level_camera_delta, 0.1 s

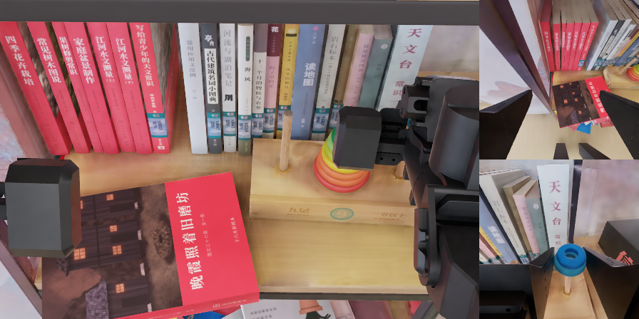R 194 492 418, 8 36 93, 100 1 -10, 34. L -199 381 256, 1 66 75, 100 2 -3, 86. Camera 650, 0 81 58, 100 0 0

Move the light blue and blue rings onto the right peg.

R501509500500501500494 L500500500
